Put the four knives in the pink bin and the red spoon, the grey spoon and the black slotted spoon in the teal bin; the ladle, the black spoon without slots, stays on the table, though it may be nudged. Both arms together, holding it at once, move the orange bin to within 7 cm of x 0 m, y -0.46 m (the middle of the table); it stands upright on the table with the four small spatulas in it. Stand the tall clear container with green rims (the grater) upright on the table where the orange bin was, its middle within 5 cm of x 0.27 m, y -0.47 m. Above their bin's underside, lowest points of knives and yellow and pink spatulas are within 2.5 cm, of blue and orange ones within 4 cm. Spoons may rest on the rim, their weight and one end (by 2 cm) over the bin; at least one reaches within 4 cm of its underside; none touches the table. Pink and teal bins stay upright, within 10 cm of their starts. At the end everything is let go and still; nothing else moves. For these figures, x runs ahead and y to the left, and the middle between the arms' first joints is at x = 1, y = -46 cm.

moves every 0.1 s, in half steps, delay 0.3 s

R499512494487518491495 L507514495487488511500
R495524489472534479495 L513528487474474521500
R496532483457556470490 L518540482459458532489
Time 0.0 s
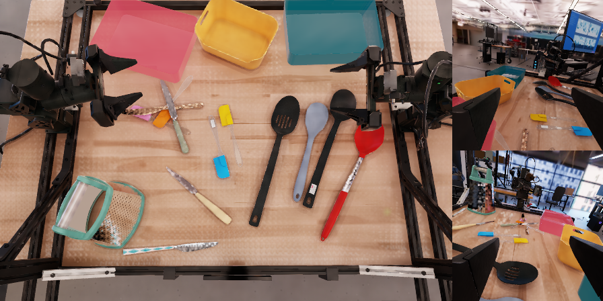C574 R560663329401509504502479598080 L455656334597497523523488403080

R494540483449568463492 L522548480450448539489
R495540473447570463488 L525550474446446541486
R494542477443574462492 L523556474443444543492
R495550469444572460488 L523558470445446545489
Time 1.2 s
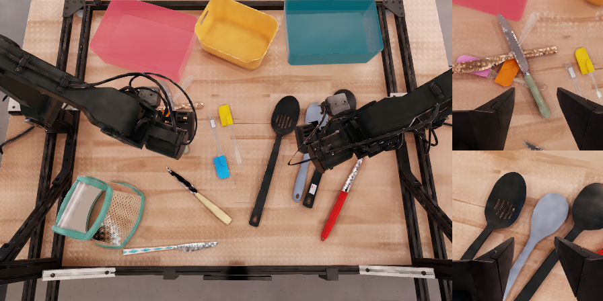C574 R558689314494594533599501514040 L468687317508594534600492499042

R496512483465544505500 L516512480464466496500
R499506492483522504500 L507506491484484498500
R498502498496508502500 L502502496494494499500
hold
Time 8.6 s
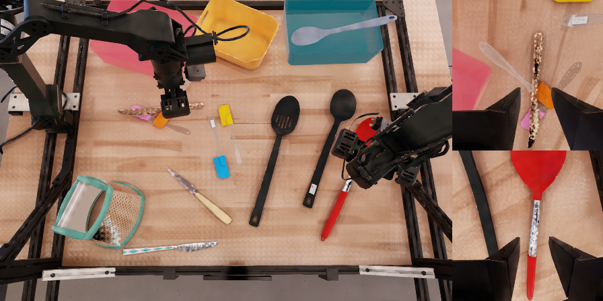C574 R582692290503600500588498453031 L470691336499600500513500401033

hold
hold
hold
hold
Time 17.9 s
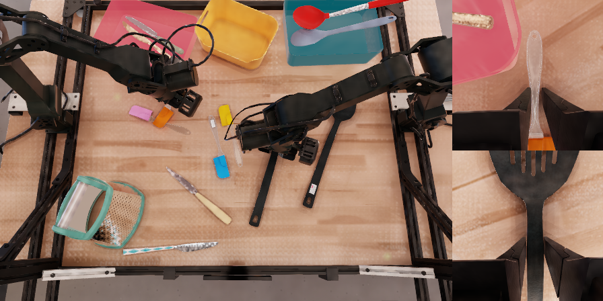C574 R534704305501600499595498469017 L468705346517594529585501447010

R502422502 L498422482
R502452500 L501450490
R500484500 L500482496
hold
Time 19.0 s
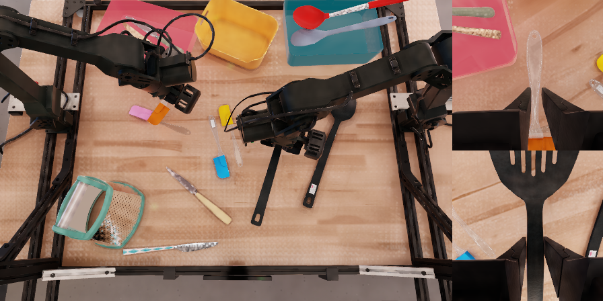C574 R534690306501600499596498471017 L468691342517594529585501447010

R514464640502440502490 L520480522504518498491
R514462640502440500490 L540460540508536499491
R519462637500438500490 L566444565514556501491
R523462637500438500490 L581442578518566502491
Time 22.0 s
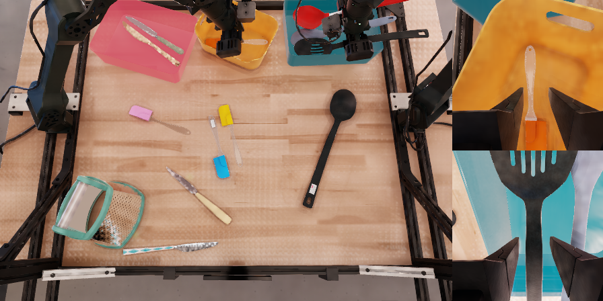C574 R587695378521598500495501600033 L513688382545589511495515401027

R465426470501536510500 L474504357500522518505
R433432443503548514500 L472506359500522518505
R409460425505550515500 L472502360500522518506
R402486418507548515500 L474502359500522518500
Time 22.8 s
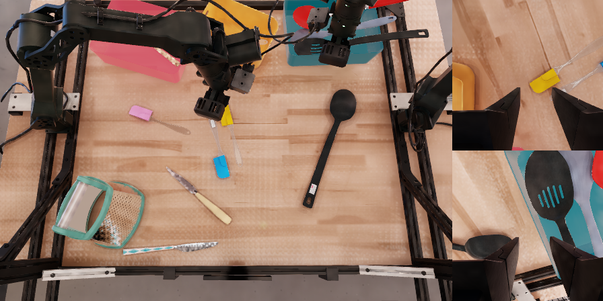C574 R566681361511599499540497591033 L503682327523597500461510409034

R396496415505546513500 L476510361500520516505
R398496413505546513500 L474520361500520516505
R400496416503546512500 L475538365503518514500
R400494418503544512500 L477548369503516512500
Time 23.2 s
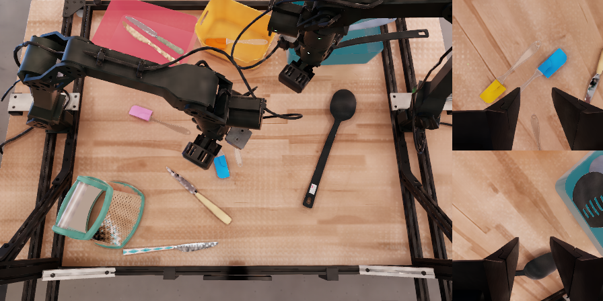C574 R545681344504600503567495574033 L497682299511599498446504416036

R400500418505546511500 L482544398503512508500
R400506418505548511500 L487534424501508506500
R407528422505544509500 L496516463
R413548429505540509500 L497504488
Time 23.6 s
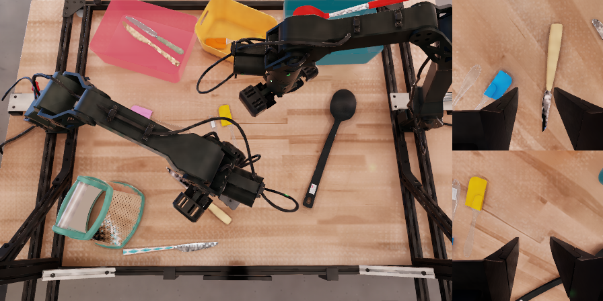C574 R525681328498600508586497550033 L492691274502600500436501423038

R437552449506528505500
R457544466504520502500
R481524486502510500500
R492508497
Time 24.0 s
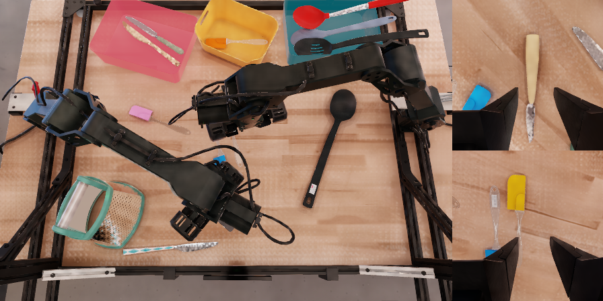C574 R509690314497599515597500525033 L492693270501600500436501424038

hold
hold
hold
hold
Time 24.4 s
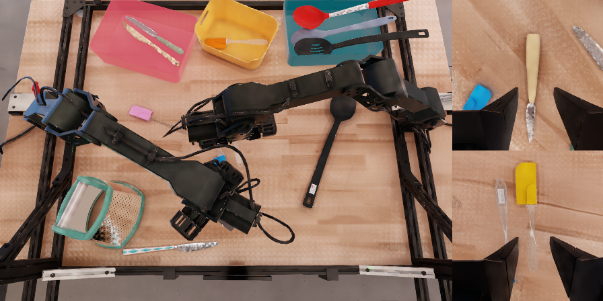C574 R506693313498599516598499521033 L492693270501600500436501424038

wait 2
R500522500 L504522500
R500544500500498500500 L508542499500502500500
R500554500 L506552499
R500550500500496500500 L504550498
R500538500 L504536498
R500530500 L502530500
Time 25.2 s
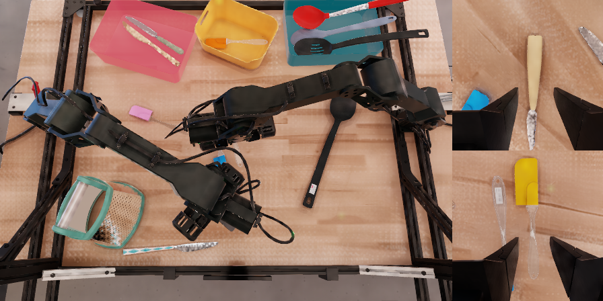C574 R507700313497599516598499522033 L493699270501600500435501424038

R500514500500500500466 L500514502500500500462
R502506500500500500466 L500506500500500500462
R502506498500500498478 L500502502500500500475
R500504500500500498491 L500500498500500500485
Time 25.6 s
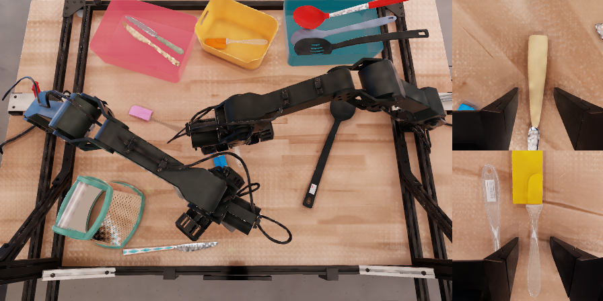C574 R507705313497599516597500523022 L493705270501600500435501424026

R500504500500500500491 L500500502500500500485
R502504500500500500491 L500498498500500500485
R502476500 L500474502
R504448500 L500446500
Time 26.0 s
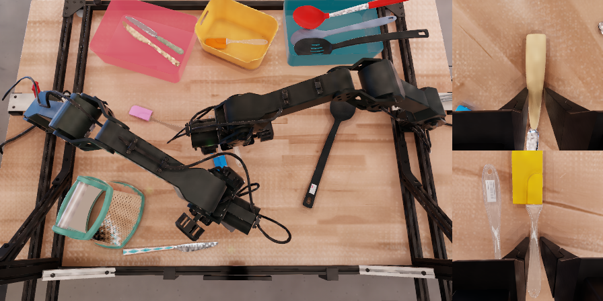C574 R506705313497599516597500523010 L493705270501600500435501424016

R502426500 L498428500
R502416500 L498422500
R500450500 L500452500
R500480500 L500482502
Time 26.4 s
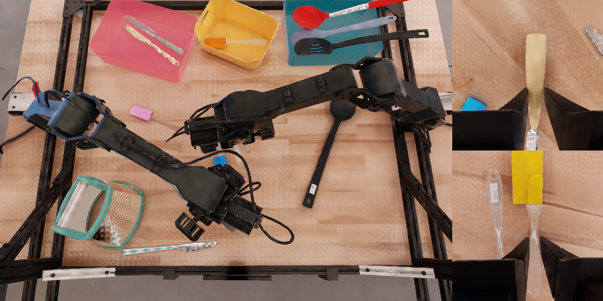C574 R507698313498599516597498523010 L493697270500600500435501424016

hold
hold
R500496500
hold
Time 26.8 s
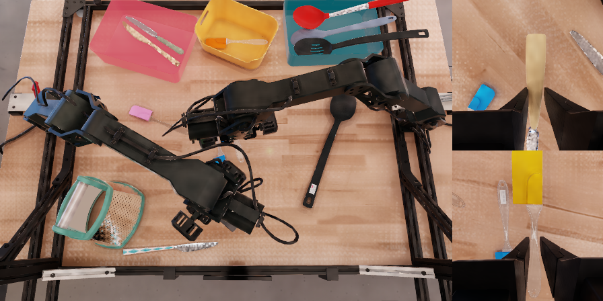C574 R507691313497599516597499523010 L493690270501600500435501424016

hold
R488490535501498506491
R475484570505494513491
R463476609508492519491
R455468628510490523491
R460468639512490523491 L487498533
R468470641512490523491 L473496566
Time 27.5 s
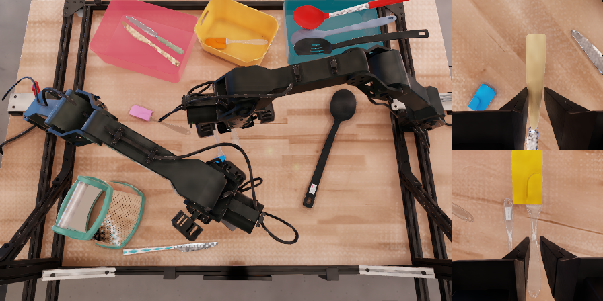C574 R503689325489598518596506526010 L493691270501600500435501424016

R490476638509484513491 L461496605
R510480640508478503491 L453492624502500500490
R543488633505470486491 L448490636
R568496625502464476491 L448490636
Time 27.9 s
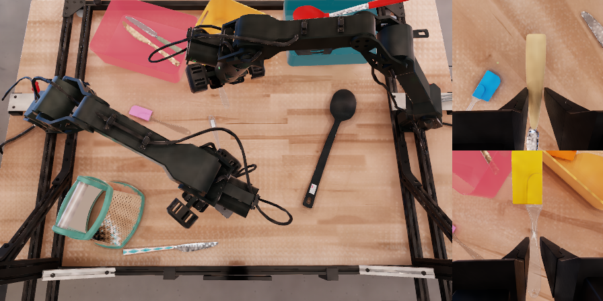C574 R496683353473594522592518535010 L488690281501600500435500424016

R568522601499468472491 L448490634502500500490
R556546582499474474491 L448490634
R528574543496486480491 L450488634
R509590515494496481491 L450488636502500500490
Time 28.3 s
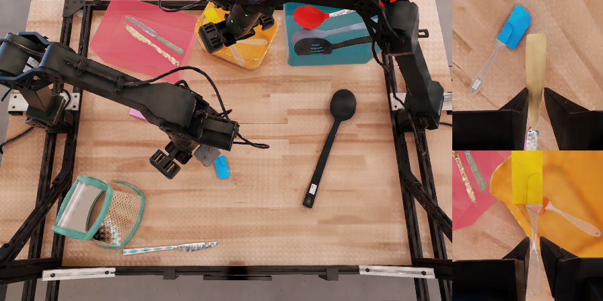C574 R507683377481597516583508555010 L478687308500600500436500423016

R498578500495500489491 L448488634
R496556498496500496491 L446486633502502502490
R498528500498500498517 L447486631
R500512500500500498517 L446486633502500500490
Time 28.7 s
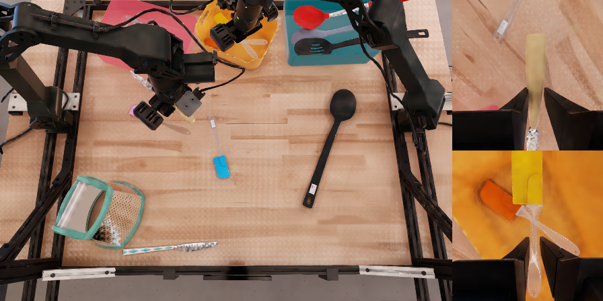C574 R511699382493599510580500559010 L468684334500600500436500424016

R500502500500500500514 L453522626
L456556616
L472584576
L486590543
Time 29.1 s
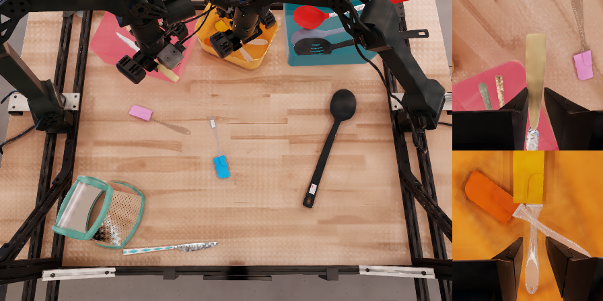C574 R511702382493599510581500559025 L458683361501600500436500424016

L494578516
L499556506
L502528500502500500519
L500512500502500500519
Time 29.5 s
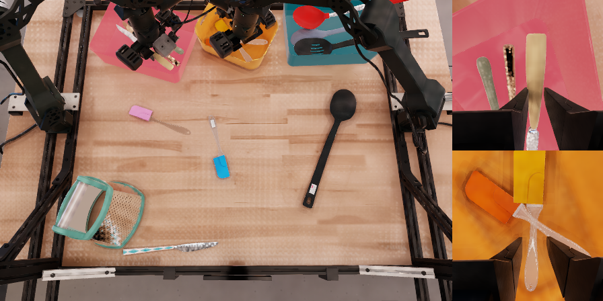C574 R511702382493599510581500559025 L454700371501600500436500424016

L500502502502500500516
hold
hold
hold
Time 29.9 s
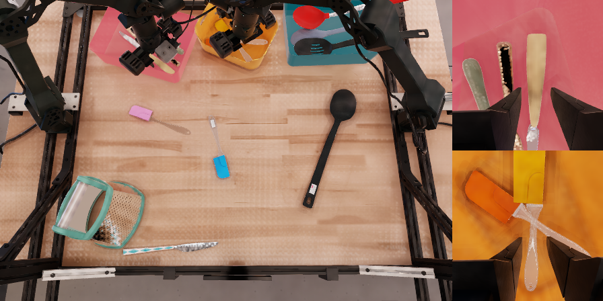C574 R511702382493599510581500559025 L454704371501600500435501424033

R506466497502500504500 L499476492
R515432493503502508500 L501450486498498500500
R521392492507504515500 L507420475498496498500
R527374491507504515500 L507402467498494498500
R557386478503510510500 L514412441496488496500
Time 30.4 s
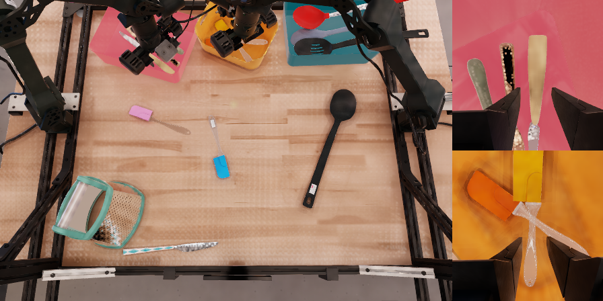C574 R512696382490599512581501559025 L454699370501600500435500424034

R580404466497514506500 L518430419493482491500
R607454454490520497500 L524466400491478489500
R622490450487522491500 L527486392493476487500
R630508447485524486500 L525508388491474489500
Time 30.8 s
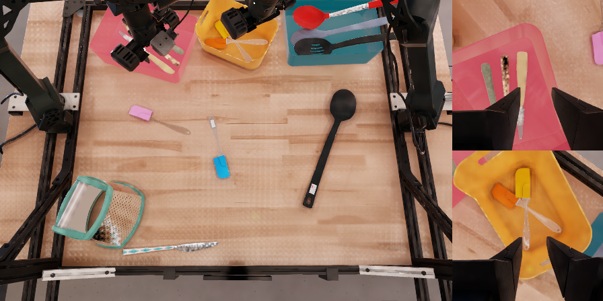C574 R521673378484598515584506554025 L456683359503600498441500419034

R630508445483522486500 L527518390491472487500
R628506444483522488500 L526538400493478489500
R628506444485522488500 L523552410495484491500
R603504458489520491500 L517550435496490496500
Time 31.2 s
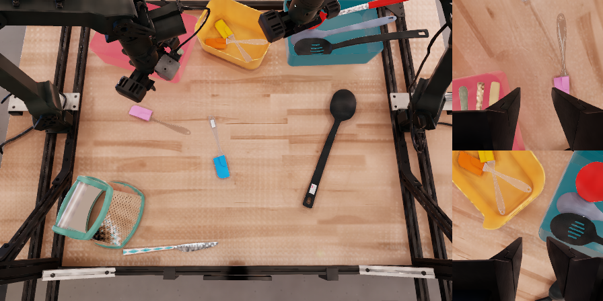C574 R547671367494599508592503539025 L461683338511599495457500410034

R578504468491516491500 L510544457498492498500
R538502484494508495500 L506522480
R513500493 L501508494
hold
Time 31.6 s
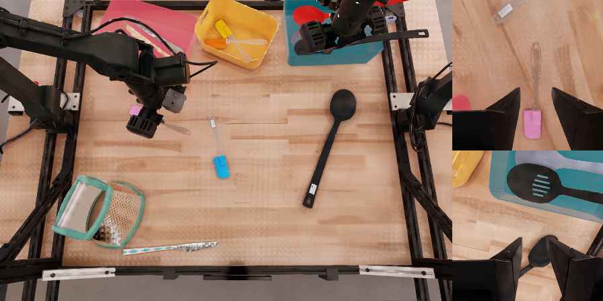C574 R567671358501600500596499526025 L464692324515599494465500406034

hold
hold
L502532500500504500500
L502564502500506498500
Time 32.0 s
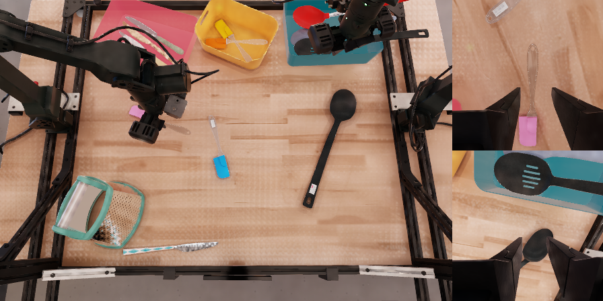C574 R569671357502600499597498526025 L464694323515599494465500406034

L500564502
L500546500
L502524500500500500467
L500510500500500502467
L502500500500500500479
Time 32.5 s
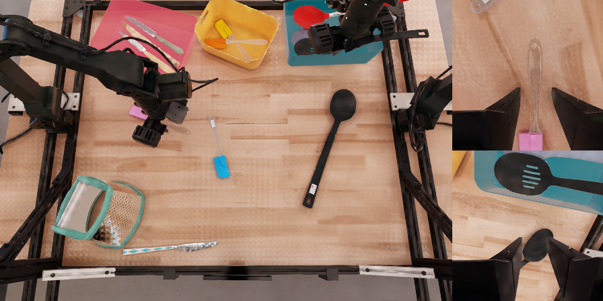C574 R569671357502600499597498525025 L464704323516599494463501407034

L502500500500500500488
L500500500500500500488
L500500500500500500488
L498474502
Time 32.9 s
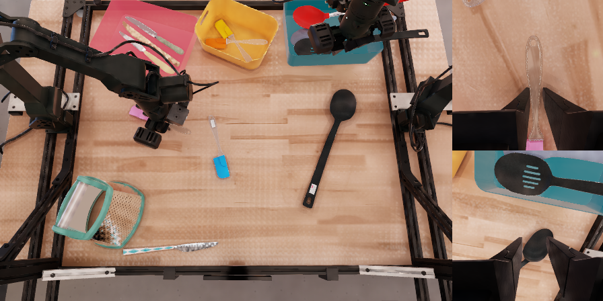C574 R569671357502600499597499525025 L464705323516599494463500407013

L498448500
L502426500
L498422500
L502450500
L500482500
hold
